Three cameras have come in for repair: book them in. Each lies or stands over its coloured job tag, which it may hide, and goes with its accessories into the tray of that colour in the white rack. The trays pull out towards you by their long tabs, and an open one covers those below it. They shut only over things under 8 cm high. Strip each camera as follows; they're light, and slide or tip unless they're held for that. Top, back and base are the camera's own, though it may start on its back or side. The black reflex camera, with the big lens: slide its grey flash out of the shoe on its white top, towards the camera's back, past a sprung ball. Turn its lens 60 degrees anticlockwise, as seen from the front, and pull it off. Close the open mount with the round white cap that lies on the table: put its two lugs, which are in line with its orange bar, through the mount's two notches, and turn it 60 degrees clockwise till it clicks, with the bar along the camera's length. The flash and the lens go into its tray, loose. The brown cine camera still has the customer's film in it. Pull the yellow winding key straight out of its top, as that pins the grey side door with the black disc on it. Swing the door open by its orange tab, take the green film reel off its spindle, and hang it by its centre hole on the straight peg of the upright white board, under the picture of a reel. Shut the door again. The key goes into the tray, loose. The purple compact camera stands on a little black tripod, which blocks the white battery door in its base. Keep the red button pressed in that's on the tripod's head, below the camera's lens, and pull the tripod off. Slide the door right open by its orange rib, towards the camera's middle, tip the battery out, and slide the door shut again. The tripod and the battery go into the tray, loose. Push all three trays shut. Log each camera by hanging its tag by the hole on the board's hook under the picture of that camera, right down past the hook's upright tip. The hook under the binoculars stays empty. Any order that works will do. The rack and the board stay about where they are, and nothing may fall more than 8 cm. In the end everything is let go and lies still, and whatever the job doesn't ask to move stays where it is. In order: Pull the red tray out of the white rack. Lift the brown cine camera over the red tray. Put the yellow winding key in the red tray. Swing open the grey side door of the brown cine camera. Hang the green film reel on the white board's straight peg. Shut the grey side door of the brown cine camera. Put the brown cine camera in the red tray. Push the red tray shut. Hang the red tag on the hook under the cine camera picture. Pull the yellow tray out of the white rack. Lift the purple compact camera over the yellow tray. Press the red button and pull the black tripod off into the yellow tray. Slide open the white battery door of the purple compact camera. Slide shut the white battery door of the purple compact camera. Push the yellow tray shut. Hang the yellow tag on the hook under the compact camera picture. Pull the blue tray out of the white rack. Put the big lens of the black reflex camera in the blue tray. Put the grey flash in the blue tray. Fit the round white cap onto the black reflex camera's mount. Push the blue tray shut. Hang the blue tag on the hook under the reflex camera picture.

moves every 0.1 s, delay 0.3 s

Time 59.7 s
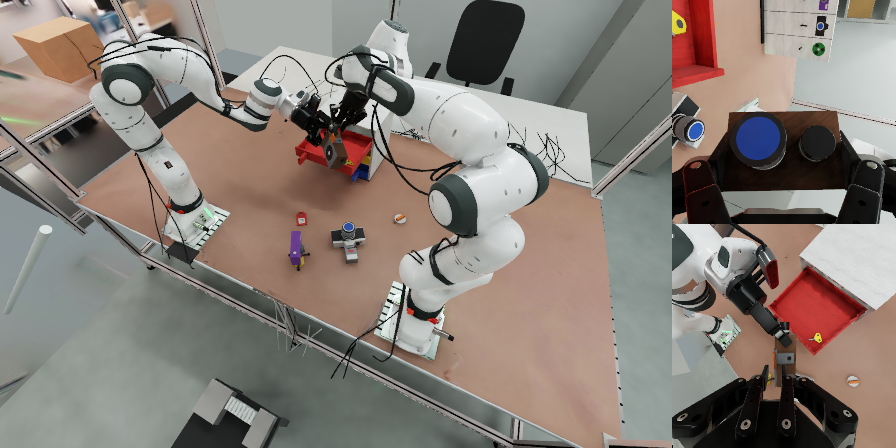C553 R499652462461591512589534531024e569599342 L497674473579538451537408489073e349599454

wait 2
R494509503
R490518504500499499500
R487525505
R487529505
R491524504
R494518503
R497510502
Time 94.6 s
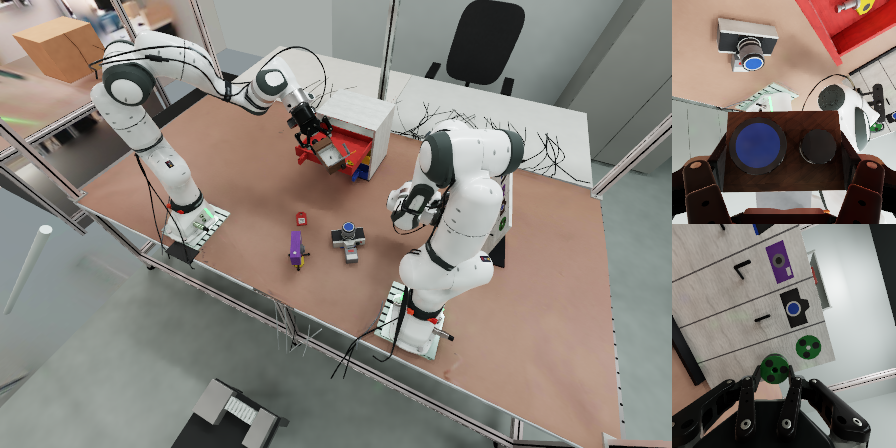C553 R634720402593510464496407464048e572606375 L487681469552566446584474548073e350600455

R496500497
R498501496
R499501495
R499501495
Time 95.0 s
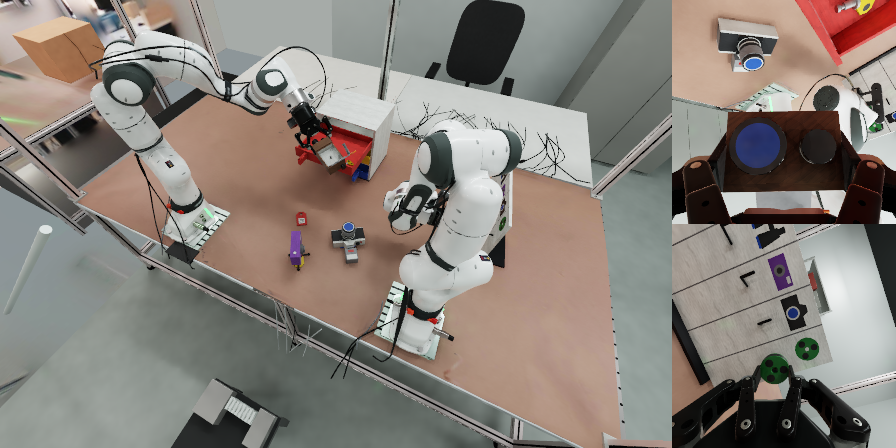C553 R632720404594509468497407464048e571605375 L487681469552566446584474548073e350600455

R499501495
R499501497
R499500498
hold
hold
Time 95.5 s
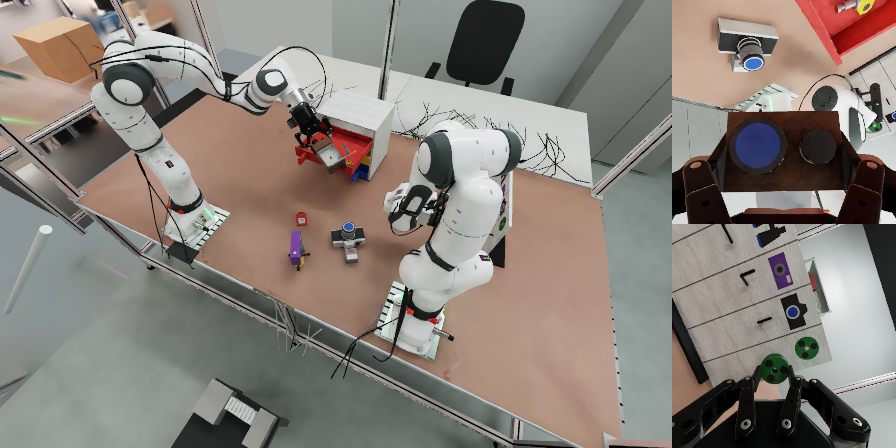C553 R632720403594509468497407465048e571605375 L487681469552566446584474548073e350600455

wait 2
R501500499
R502501497
R504501497
R506501496
R507501496
R509501497
R511501497
R512502497
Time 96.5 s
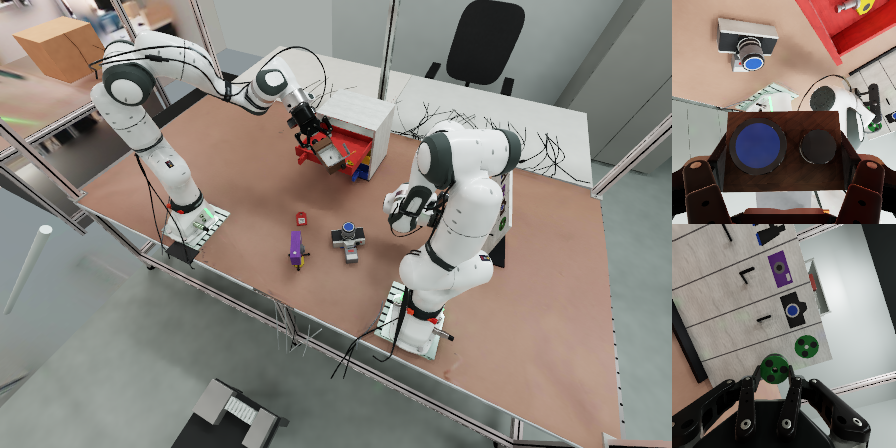C553 R632720403594508468496407465048e571605375 L487681469552566446584474548073e350600455

R514502498
R514502499
R513502500
R513503501
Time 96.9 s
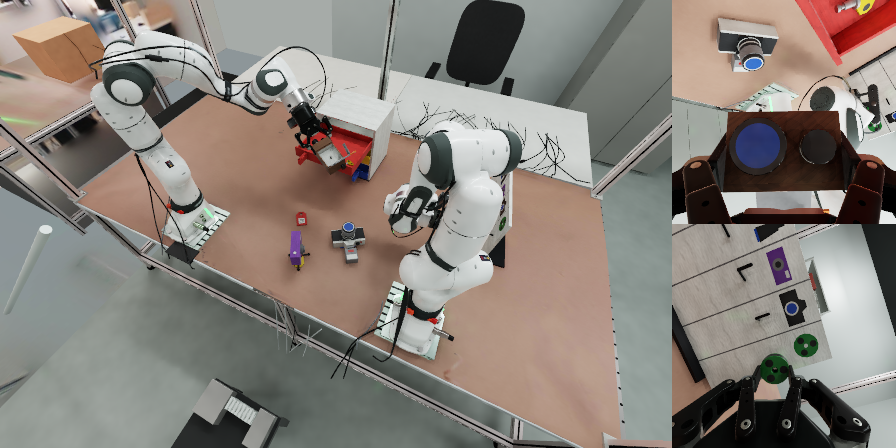C553 R632720401594508467496406465048e571605375 L487681469552566446584474548073e350600455

R513503501
R513503501
R513503501
R513503501
R512503500
R510502499
R507501498
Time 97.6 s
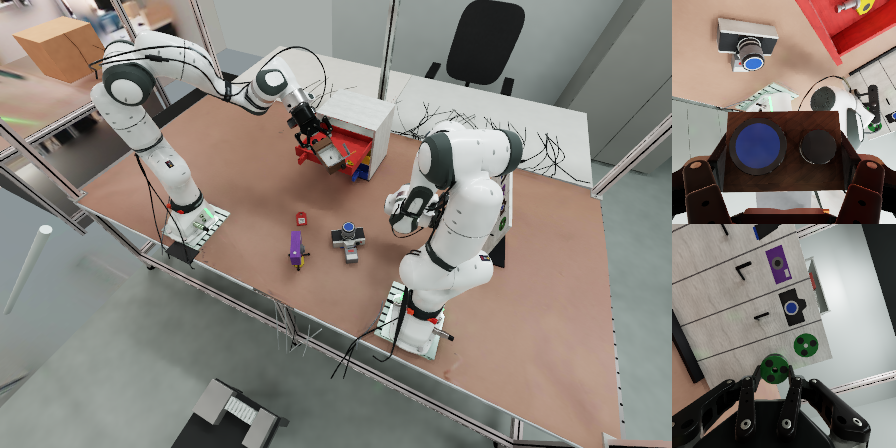C553 R633720401594508468496407465048e572605375 L487681469552566446584474548073e350600455

R503500498
hold
R497499501
R497499501
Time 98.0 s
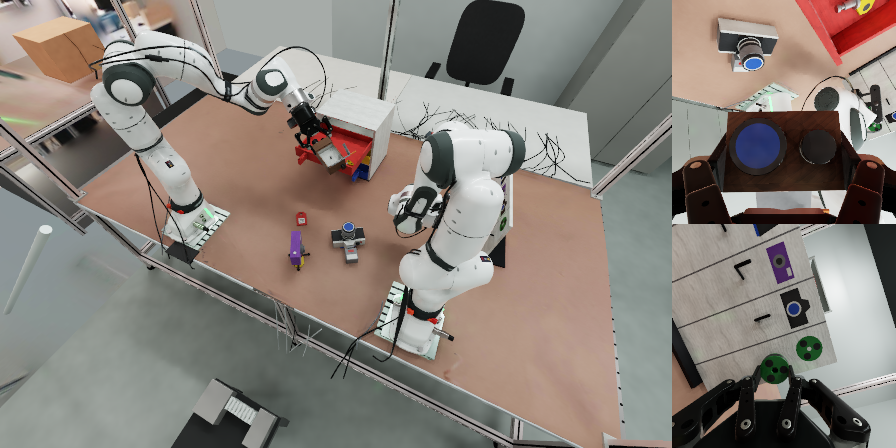C553 R636721401594509468496407464048e573605375 L487681469552566446584474548073e350600455

R497499501
R497499501
R497499501
R497499501
R497499501
R497499501
R498499501
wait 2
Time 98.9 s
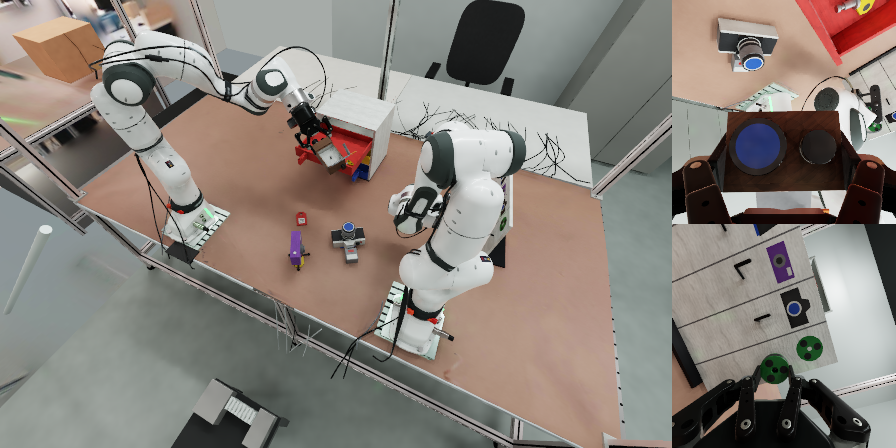C553 R636721401594509468497407464048e573605374 L487681469552566446584474548073e350600455

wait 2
R502500499
R504500498
R506500498500500500490
R509500497
R511501496500499500490
R513501496
R513501496
R512501496
R511501496
R511501496
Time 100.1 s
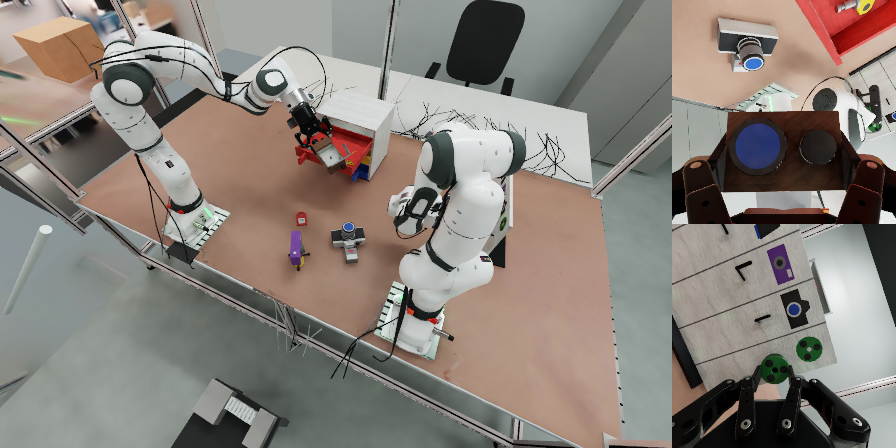C553 R636720401595509469497406465048e573605374 L487681469552566446584474548073e350600455

R509501497
R506500498
R502500499
hold
